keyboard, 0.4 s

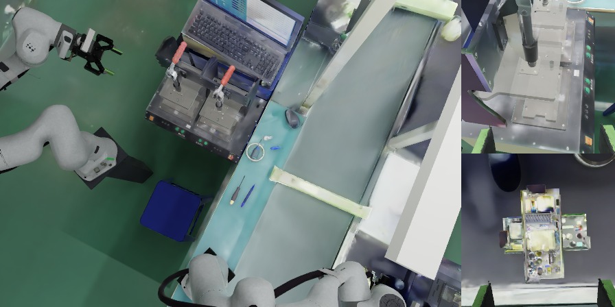R 559 1234 -343, 30 94 -15, -44 0 -90, 82. L -449 1120 543, 79 57 -23, -29 0 -96, 85. Camera 1441, 0 99 16, 100 0 0

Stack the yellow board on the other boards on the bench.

R> x1
